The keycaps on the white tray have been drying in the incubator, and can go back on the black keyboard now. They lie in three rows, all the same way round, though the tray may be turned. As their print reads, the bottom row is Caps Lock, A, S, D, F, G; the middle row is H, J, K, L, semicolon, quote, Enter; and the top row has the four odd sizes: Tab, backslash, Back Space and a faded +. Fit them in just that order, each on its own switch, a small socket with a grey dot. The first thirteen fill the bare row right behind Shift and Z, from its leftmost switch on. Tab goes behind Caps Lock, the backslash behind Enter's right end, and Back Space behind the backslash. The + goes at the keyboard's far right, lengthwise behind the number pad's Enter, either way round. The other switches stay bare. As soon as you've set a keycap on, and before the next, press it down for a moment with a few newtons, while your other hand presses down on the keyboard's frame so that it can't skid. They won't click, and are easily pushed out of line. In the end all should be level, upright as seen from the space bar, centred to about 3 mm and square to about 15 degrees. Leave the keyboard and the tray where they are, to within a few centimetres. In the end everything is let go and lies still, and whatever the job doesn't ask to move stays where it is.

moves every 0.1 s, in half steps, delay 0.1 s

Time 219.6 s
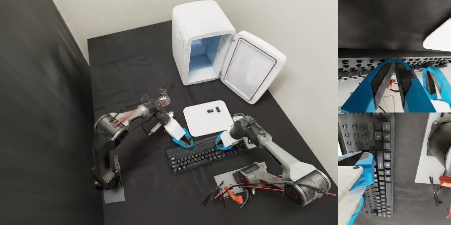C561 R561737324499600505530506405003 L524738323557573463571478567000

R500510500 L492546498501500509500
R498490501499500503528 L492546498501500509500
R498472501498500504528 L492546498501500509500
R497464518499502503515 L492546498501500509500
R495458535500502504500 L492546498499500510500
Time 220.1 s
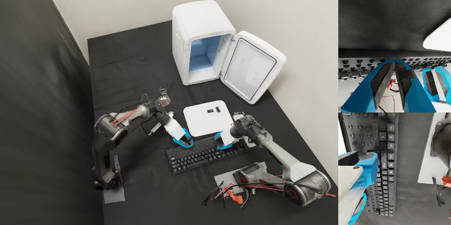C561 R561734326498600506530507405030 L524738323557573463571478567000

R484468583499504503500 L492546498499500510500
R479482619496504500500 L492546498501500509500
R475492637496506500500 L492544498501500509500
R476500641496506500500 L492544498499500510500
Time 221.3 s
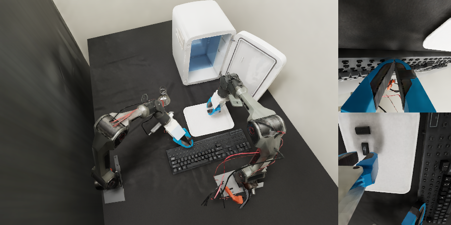C561 R554735376499600506522506403030 L524738323557573463571478567000

R497494511 L492544498501500509500
R498492508 L492544498499500510500
R497494506 L492544498499500510500
R497494506 L492544498501500509500
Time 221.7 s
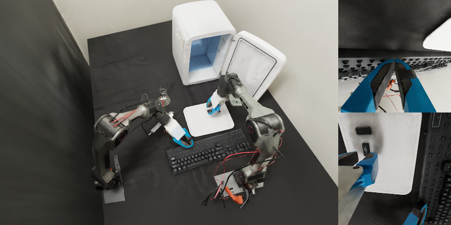C561 R554735376499600506522506403030 L524738323557573463571478567000

R499494505 L492542498501500509500
R498496504 L492544498501500509500
L492544498499500510500
L492542498499500510500
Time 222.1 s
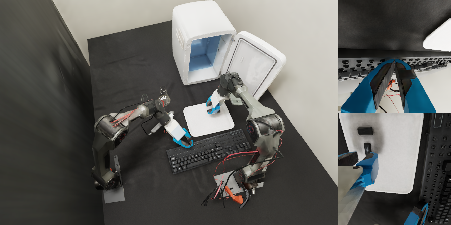C561 R553734377498600507522507403030 L524738323557573463571478567000

L492542498501500509500
L492542498501500509500
R507508500 L492542498501500509500
R511516503 L492542498501500509500
R514520504497500499500 L492542498501500509500
R513524499 L492542498499500510500
R510520494 L492542498499500510500
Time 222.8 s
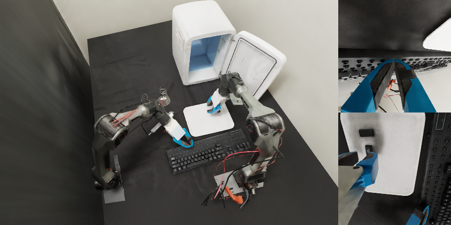C561 R555736378498600506522507403030 L524738323557573463571478567000

R508518498496500498500 L492542498501500509500
R507520496 L492542498501500509500
R509524495 L492542498501500509500
R508516498496500498500 L492542498501500509500
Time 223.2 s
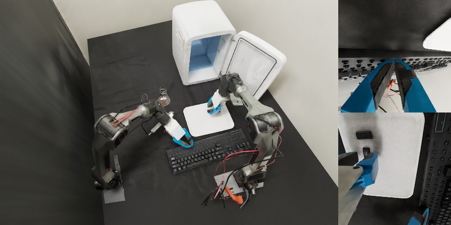C561 R556738378498600505522505403030 L524738323557573463571478567000

R508512498 L491542496501500509500
R506510494 L492542498501500509500
R505504497 L492542498499500510500
R503502498 L492542498499500510500
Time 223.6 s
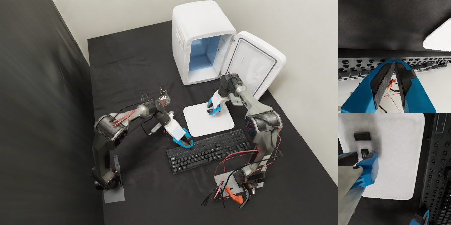C561 R556740378498600504522504403030 L524738323557573463571478567000

R503500498 L492542498501500509500
R503500498 L492542498501500509500
L492542498501500509500
L492542498501500509500
R503500501500500500479 L491542496501500509500
R503500501500500500479 L492542498501500509500
R502500499500500500490 L492544498499500510500
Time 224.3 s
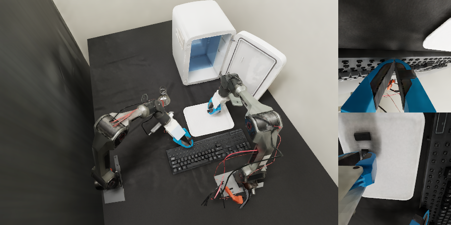C561 R556740378498600504522504402014 L524738323557573463571478567000

L492542498499500510500
L492542498501500509500
L492542498501500509500
R500500500500500500505 L492544498501500509500
L492544498501500509500
R499478498505500501500 L492544498501500509500
R500456500508500502500 L492544498499500510500
R502450476508498502500 L492542498499500510500
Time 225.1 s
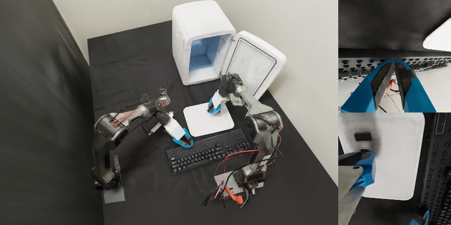C561 R556738379498600506522506403013 L524738323557573463571478567000

R504454451 L492542498501500509500
R508474410497496499500 L492542498501500509500
R507490380492494498500 L492544498501500509500
R506500363489492497500 L491544496499500510500
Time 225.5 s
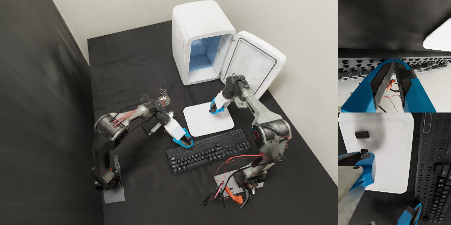C561 R558731368497600508523508403013 L524738323557573463571478567000

R504502359492492498500 L491544496499500510500
R506500360496494500500 L492542498501500509500
R507500362498494501500 L492542498501500509500
R508504378501494502500 L492544498501500509500
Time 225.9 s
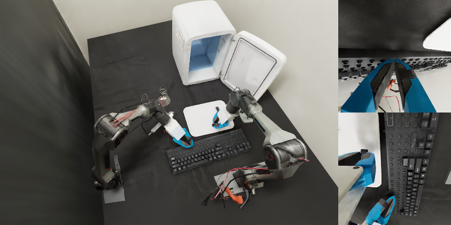C561 R559730345498600505528506404013 L524738323557573463571478567000

R504510391 L492544498501500509500
R500516421 L492544498499500510500
R500522444 L492544498499500510500
R501516469 L492542498501500509500
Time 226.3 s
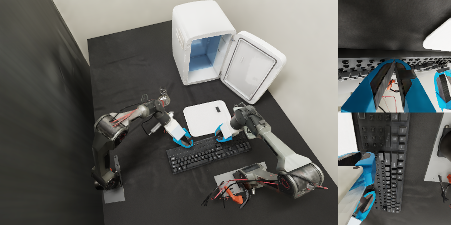C561 R560732331497600505530506405013 L524738323557573463571478567000

R499510487 L492542498501500509500
R496504498 L492544498501500509500
R496502500 L492544498501500509500
L492544498499500510500
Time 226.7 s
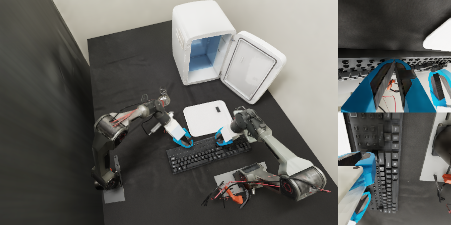C561 R560733329497600505530505405013 L524738323557573463571478567000

L492544498499500510500
L492542498501500509500
L491544496501500509500
L491544496501500509500
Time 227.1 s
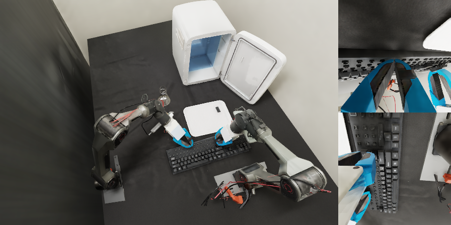C561 R560733329497600505529506405013 L524738323557573463571478567000

L492544498501500509500
R497504499 L492544498499500510500
R494510497497500499500 L491544496499500510500
R492512498 L492542498501500509500
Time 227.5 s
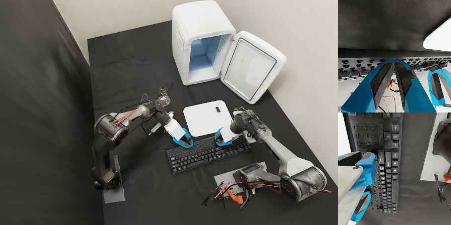C561 R560733329497600505529506405013 L524738323557573463571478567000

R494514497 L492542498501500509500
R495516496494500497500 L492542498501500509500
R498514497494500497500 L492544498499500510500
R501508497 L492544498499500510500
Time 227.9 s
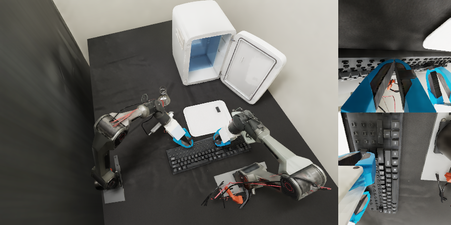C561 R558735328498600503529504404013 L524738323557573463571478567000

L492542498501500509500
L492544498501500509500
L492544498501500509500
L492544498501500509500
L492544498499500510500
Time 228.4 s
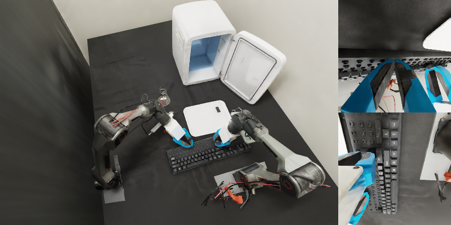C561 R559736328498600502529503404013 L524738323557573463571478567000

L492544498499500510500
L492542498501500509500
L492542498501500509500
L492544498501500509500
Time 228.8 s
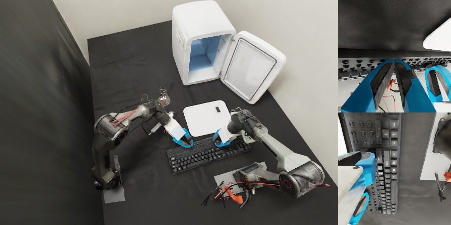C561 R558736328498600502529503404013 L524738323557573463571478567000

L492544498499500510500
L492542498501500509500
L492542498501500509500
R500500500500500500514 L491544496501500509500
R498500501500500500506 L492544498499500510500
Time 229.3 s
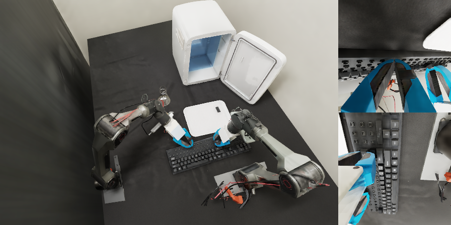C561 R558736328498600503529503404018 L524738323557573463571478567000

L492544498499500510500
L492542498501500509500
L492542498501500509500
L492542498501500509500
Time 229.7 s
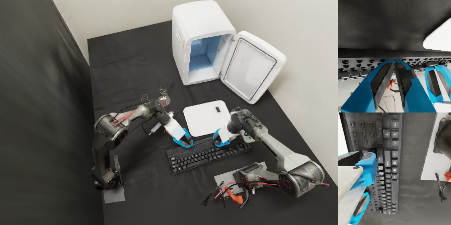C561 R558736328498600502529503404020 L524738323557573463571478567000

L492542498499500510500
R500496500496500498500 L492542498501500509500
R500492500493500495500 L492542498501500509500
R502492499493500495500 L492542498501500509500
R502496496 L492542498501500509500
R503500494 L492542498501500509500
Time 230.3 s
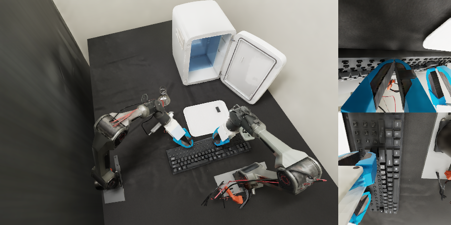C561 R558734329500600500529500404020 L524738323557573463571478567000

R503502494 L492542498499500510500
R501502495 L492542498499500510500
R501500495 L492542498501500509500
R502500496 L492542498501500509500
L492542498501500509500
L492544498501500509500
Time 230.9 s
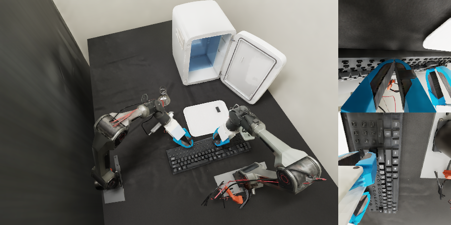C561 R558734328500600499529499404020 L524738323557573463571478567000

L492542498501500509500
L492542498501500509500
R501502502508500502487 L492544498499500510500
R500502504515498505487 L492544498499500510500
R499510503512500505495 L492542498501500509500
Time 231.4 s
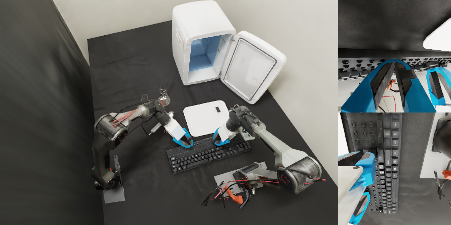C561 R559735328500600501530501405005 L524738323557573463571478567000

R498514504509500504500 L492544498501500509500
R498514504 L492544498501500509500
R498514504 L491544496499500510500
R499514503 L492544498501500509500
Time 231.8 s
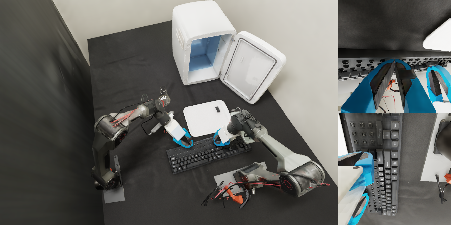C561 R559736328499600504530504405003 L524738323557573463571478567000

R499510503 L492544498501500509500
R498508501 L492544498501500509500
R498508501 L491544496499500510500
R498508501 L492544498499500510500
R499508503 L492544498501500509500
R498508501 L492544498501500509500
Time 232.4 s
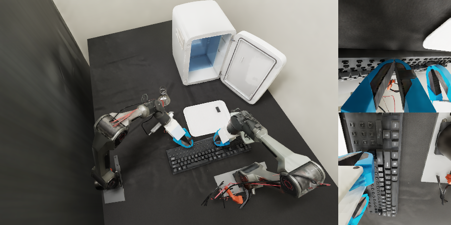C561 R559737328499600504530505405003 L524738323557573463571478567000

R498508501 L492544498501500509500
R498508501 L492546498499500510500
R498508501 L492546498499500510500
R498508501 L492546498501500509500
R498490501498500501528 L492546498501500509500
R500474500497500502528 L492546498499500510500
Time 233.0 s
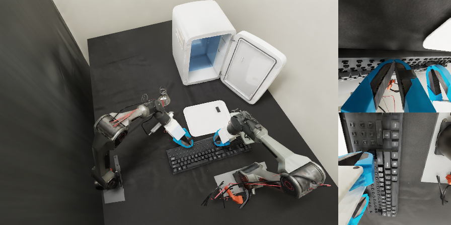C561 R558736330498600506530507405015 L524738323557573463571478567000

R503466510498512504515 L492546498501500509500
R507462517501526506500 L492544498501500509500
R506470550501548506500 L492544498499500510500
R507480572499564505500 L492544498499500510500
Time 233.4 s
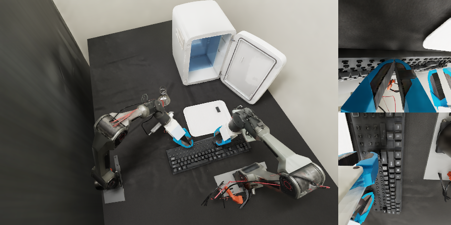C561 R560732333498600506520506402030 L524738323557573463571478567000

R508488586497574506500 L492544498501500509500
R510494589497578506500 L492542498501500509500
R512496588497580506500 L492544498501500509500
R511496591500580507500 L491544496499500510500
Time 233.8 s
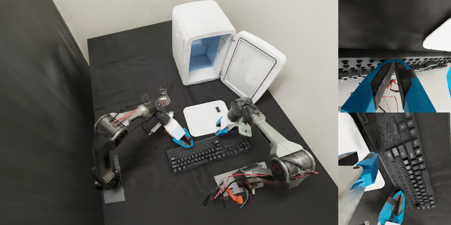C561 R561731347499600505478504402030 L524738323557573463571478567000

R514496591501580506500 L492542498499500510500
R514496591502580508500 L492542498501500509500
R515496593504580507500 L492542498501500509500
R517494592505578509500 L492542498501500509500
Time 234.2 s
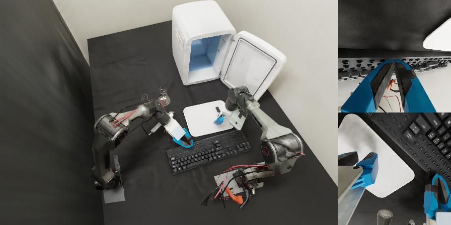C561 R563732361499600506439504421030 L524738323557573463571478567000

R517494592508578509500 L492542498501500509500
R519494593508578509500 L492542498501500509500
R516498583508572509500 L492542498499500510500
R515500574508564509500 L492540498499500510500
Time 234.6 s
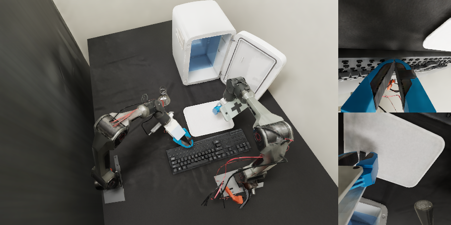C561 R565732376498600509411503454030 L524738323557573463571478567000

R512506553504542507500 L492540498501500509500
R508510542502524503500 L491540496501500509500
R504506528504510502500 L492540498501500509500
R503500517 L492542498501500509500
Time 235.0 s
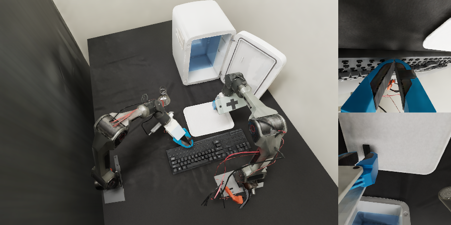C561 R567735381498600509405501470030 L524738323557573463571478567000

R504494514 L492540498501500509500
R503494510 L492542498501500509500
R504494507 L492542498501500509500
R504494507 L492540498501500509500
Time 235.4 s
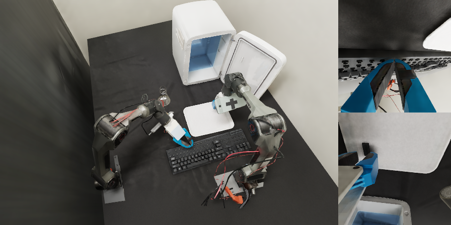C561 R567735382498599510405501470030 L524738323557573463571478567000

R503494505 L492540498501500509500
R500494504 L492540498501500509500
R499496503 L492542498501500509500
R499496503 L492542498501500509500
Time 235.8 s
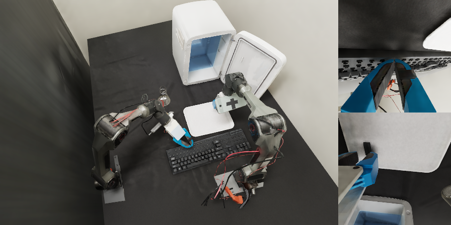C561 R567735383498599511404501471030 L524738323557573463571478567000

R498496501 L492542498501500509500
R498496501 L492542498499500510500
L492542498499500510500
L492542498501500509500
L492542498501500509500
R500508496497500499500 L492542498501500509500
R501514490 L492542498501500509500
R502520487495500499500 L492542498501500509500
R503524485495500499500 L491542496499500510500
R503522485495500499500 L492542498499500510500
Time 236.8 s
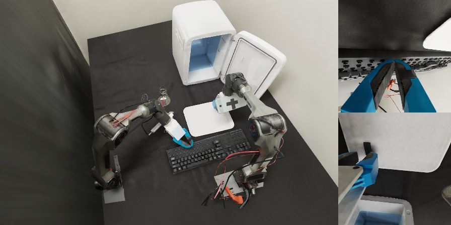C561 R567735382498599511404501471030 L524738323557573463571478567000

R503524485493500500500 L492542498501500509500
R503526485490500499500 L492542498501500509500
R503528485490500499500 L492542498501500509500
R503526485490500499500 L492542498501500509500
